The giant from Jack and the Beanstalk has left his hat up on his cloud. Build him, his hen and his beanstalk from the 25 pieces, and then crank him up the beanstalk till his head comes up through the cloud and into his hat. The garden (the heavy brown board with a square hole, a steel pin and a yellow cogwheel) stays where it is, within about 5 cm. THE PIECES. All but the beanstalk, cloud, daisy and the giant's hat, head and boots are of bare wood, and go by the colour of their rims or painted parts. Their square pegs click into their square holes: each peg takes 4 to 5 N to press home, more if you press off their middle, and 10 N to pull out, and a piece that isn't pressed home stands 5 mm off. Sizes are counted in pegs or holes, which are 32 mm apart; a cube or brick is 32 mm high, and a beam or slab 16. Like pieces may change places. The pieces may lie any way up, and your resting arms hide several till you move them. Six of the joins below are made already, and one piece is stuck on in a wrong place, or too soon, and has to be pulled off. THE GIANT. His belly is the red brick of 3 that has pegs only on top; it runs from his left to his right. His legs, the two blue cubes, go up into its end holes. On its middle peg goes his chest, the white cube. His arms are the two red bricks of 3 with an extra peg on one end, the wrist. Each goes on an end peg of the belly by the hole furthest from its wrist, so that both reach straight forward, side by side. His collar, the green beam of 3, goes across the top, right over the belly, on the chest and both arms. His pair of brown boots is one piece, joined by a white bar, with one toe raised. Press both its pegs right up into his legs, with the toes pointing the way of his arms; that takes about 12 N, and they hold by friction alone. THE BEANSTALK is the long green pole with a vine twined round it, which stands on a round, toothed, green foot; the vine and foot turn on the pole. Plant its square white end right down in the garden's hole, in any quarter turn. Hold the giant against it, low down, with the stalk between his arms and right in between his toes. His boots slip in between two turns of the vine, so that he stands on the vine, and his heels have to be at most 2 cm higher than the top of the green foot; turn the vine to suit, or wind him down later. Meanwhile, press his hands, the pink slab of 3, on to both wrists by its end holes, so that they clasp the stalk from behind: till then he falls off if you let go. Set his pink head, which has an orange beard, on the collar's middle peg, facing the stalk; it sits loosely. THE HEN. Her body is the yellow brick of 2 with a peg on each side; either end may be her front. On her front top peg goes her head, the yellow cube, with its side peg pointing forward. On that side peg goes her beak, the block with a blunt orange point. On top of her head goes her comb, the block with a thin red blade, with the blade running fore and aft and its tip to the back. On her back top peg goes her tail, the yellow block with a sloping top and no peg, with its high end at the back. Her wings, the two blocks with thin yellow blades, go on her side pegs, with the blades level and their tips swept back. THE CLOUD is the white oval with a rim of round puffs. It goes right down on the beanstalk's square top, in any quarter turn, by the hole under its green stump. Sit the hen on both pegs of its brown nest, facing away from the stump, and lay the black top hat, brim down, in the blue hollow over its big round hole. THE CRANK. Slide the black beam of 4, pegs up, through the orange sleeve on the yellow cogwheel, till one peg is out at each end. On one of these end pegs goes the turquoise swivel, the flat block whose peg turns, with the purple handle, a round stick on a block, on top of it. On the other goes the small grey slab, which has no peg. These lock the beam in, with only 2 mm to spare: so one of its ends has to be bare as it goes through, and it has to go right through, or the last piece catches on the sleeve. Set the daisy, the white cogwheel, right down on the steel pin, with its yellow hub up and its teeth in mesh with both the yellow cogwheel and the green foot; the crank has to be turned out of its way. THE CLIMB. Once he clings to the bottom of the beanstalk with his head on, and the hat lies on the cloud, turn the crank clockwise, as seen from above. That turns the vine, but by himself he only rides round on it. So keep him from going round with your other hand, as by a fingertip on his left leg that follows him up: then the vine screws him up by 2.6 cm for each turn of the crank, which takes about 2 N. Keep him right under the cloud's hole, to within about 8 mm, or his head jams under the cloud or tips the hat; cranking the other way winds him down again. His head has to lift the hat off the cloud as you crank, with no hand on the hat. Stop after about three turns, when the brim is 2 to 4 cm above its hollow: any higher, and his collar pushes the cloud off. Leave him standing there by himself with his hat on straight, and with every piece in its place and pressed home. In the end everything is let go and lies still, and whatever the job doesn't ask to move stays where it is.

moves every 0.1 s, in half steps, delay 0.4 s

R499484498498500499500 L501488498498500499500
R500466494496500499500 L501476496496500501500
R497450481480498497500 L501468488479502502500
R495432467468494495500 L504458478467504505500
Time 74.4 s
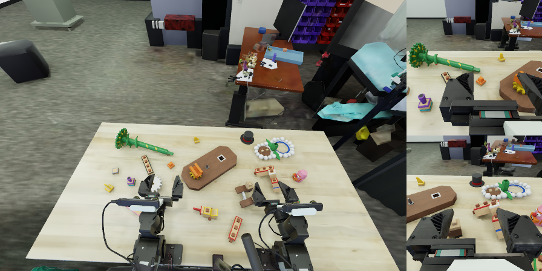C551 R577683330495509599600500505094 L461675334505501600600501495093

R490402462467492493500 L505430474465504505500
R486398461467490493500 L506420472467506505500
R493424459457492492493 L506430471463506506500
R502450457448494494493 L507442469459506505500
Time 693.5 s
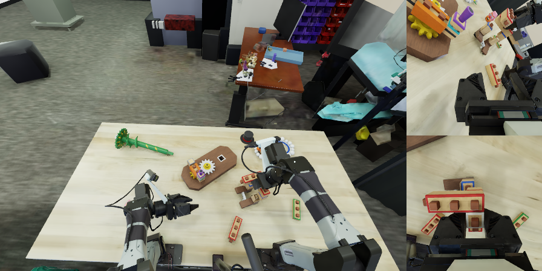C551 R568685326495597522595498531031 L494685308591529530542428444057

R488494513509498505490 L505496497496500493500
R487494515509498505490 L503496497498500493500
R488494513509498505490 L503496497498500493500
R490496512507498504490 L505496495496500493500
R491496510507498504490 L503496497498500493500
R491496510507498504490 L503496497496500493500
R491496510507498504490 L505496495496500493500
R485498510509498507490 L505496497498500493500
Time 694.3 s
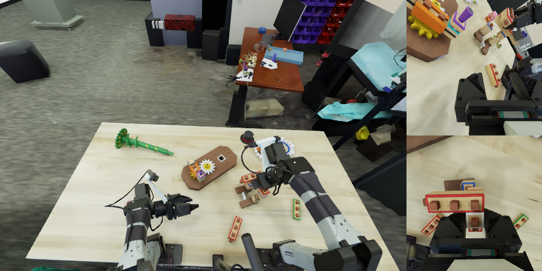C551 R567685326495597524595497531031 L494685308591529530542429444057

R480500511510498507490 L503496497498500493500
R477504508509498507490 L504496495496500493500
R475506508509498507490 L505496495496502493500
R477506508509498507490 L503496497498500493500
R479506509507500506490 L503496497498500493500
R481502507507502506490 L503496497498500493500
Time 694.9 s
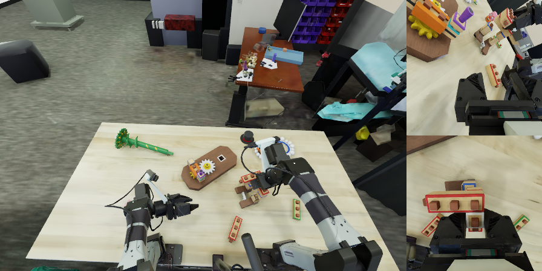C551 R566686326494597525595498532031 L494685308591529530542428444057

R485500510507502506490 L503496497498500493500
R489498509507502504490 L503496497498500493500
R491496510507502504490 L505496497498500493500
R491496510507502504490 L505496497498500493500
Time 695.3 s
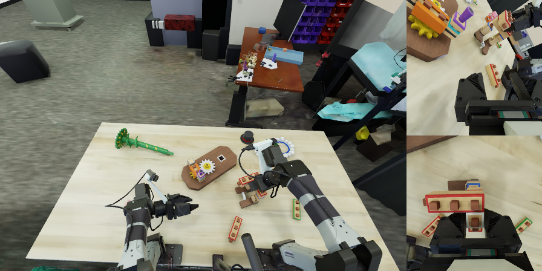C551 R564688325493597525594498534031 L494685308591529530542428444057

R491496510507502504490 L503496497498500493500
R491496510507502504490 L504496495498500493500
R491496510507502504490 L504498495498502493500
R491496510507502504490 L503498497497500495500
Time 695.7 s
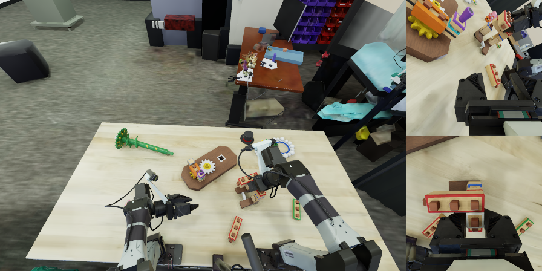C551 R564688325493597525594498534031 L494685308591529530541428444057

R493496510507502504490 L503498497497500495500
R493496510505502504490 L503496497
R493496510505502504490 L503498497
R493494510505504504490 L503498497497500495500
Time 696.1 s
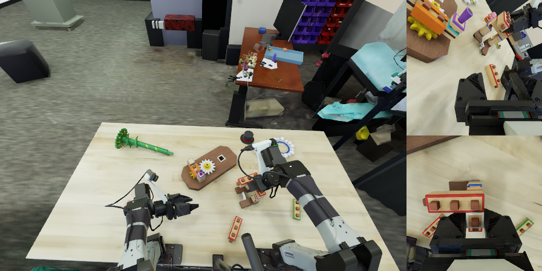C551 R564688325492597525594498534031 L494685308591528530541428444057

R493494510505502504490 L503498497497500495500
R493494510505502504490 L503498497497500495500
R493494510505502504490 L503498497497500495500
R493494510505502504490 L503498497497500495500
R493496510505502504490 L503498497
R493496510505502504490 L503498497
R493494510505502504490
R493496510505502504490
R493494510505502504490
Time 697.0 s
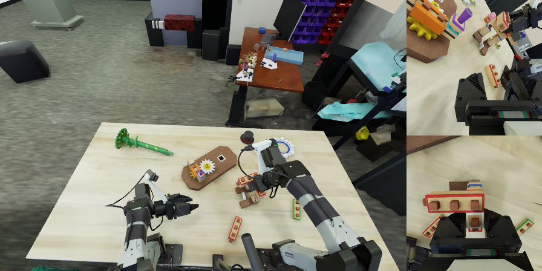C551 R564688325492597525594498534031 L494685308591527530540428443057

R493494510505502504490
R493494510505502504490
R493494510505502504490
R493494510505502504490
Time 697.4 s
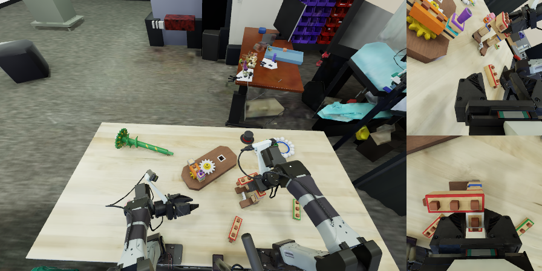C551 R564688325492597525594498534031 L494685308592527530540428444057

R493494510505502504490
R493496509505502504490
R494496507
R495496503
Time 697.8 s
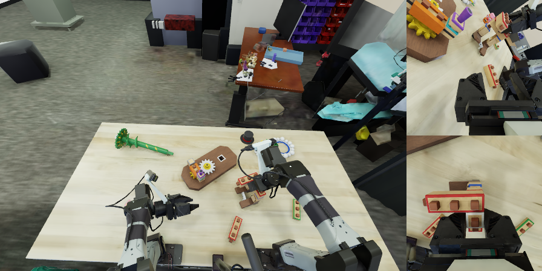C551 R564688325492596525594499534031 L494685308592527530539427444057

R498500501
R498502499500500500490
R498504499
R499506498496500499490
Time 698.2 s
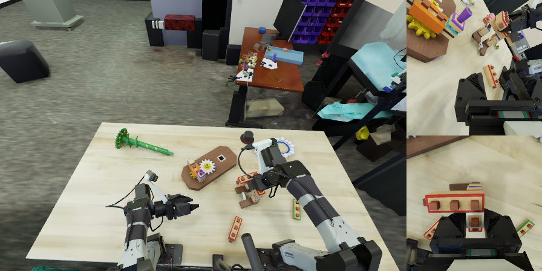C551 R563688327492596527594499533031 L494685308592526530539427444057

R501506498
R501506498
R501506498
R501506498
R501506498
R501506498
R501506498
R501506498
R501504498
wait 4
